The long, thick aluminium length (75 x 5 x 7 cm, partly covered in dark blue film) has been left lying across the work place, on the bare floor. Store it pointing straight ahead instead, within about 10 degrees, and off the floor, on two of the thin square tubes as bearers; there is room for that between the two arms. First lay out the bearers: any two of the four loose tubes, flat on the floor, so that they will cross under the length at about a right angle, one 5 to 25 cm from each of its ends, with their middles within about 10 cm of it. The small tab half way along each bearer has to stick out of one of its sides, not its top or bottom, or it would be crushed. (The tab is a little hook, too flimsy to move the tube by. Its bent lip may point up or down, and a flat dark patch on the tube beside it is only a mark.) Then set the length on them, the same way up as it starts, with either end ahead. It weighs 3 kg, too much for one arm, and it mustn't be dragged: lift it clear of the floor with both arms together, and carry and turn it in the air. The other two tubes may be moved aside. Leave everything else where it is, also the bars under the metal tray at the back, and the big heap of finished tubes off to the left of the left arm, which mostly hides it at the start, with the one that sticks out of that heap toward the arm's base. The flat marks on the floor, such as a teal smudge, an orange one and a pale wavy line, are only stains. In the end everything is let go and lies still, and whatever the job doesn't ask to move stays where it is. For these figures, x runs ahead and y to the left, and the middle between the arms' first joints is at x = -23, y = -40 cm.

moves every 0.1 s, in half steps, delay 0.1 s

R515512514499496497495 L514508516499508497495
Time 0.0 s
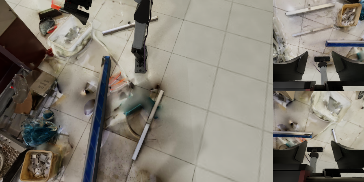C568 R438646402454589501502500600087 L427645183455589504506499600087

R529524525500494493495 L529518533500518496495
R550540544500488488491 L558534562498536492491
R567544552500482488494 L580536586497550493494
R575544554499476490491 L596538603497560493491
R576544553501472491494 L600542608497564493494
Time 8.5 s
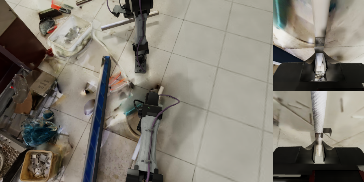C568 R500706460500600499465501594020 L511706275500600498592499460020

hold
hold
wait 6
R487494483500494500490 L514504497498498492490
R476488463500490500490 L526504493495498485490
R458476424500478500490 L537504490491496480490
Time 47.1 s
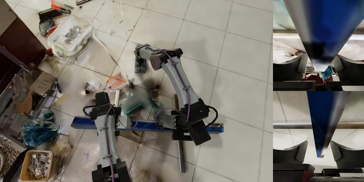C568 R563705279501600495504505600083 L460711287496600501496501400084

R491522506512502503500 L511482493494500494500
R491460504508502503500 L510440495494500494500
R492408505 L510404495494500494500
R490396512508502503500 L512390489494500494500
R481418530511502505500 L515396476491500492500
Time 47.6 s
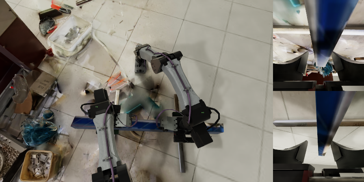C568 R564695276504600491504508600084 L459700290495600504496504400084

R476468537515502507500 L519432467486500491500
R473508547524502511500 L519462467488500493500
R478512535519502507500 L518486469488500493500
R482510529515502507500 L515492476491500492500
R484508525513502506500 L515492481493500493500
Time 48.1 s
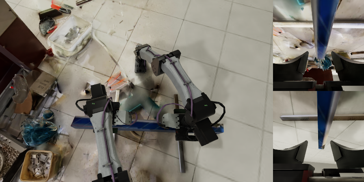C568 R563690277504600493504507600084 L460692288496600501496500400084

R485508524513502506500 L512492484494500494500
R486506522511502505500 L511492490497500493500
R486506522511502505500 L509490496
R489506521511502505500 L506492502
R489506521511502505500 L502494501
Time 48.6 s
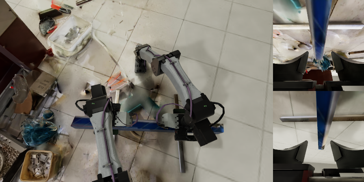C568 R563690277503600493505506600084 L461692286499600498496498400084

R491504522511500505500 L502498501
R491506522511500505500
R491504522511500505500
R491504522511500505500
R491504522511500505500
R491504522511500505500
R489506524511500505500
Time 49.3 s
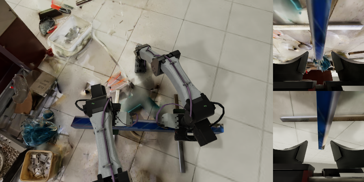C568 R563690277504600493505507600084 L462692286500600498496498400084

R488506526513500506500
R490506527513500506500
R490506527513500506500
R488504526511500505500
R488502526511500505500
R489502524511500505500
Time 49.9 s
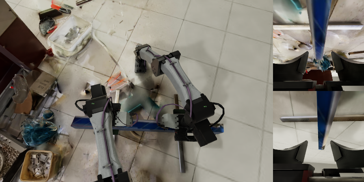C568 R563690277503600493505507600084 L462691286500600498496498400084

R488502526511500505500
R488502526511500505500
R488502526511500505500
R490502527511500505500
R490502527511500505500
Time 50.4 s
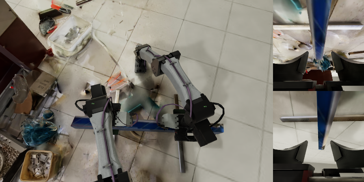C568 R563690277503600493505507600084 L462691286500600498496498400084

R491502525511500505500
R489502524511500505500
R488502526511500505500
R490502527511500505500
R489502524511500505500
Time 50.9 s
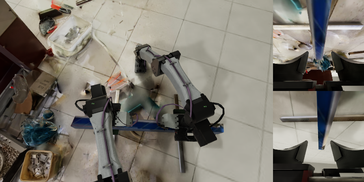C568 R563690277503600493505507600084 L462691286500600498496498400084

done
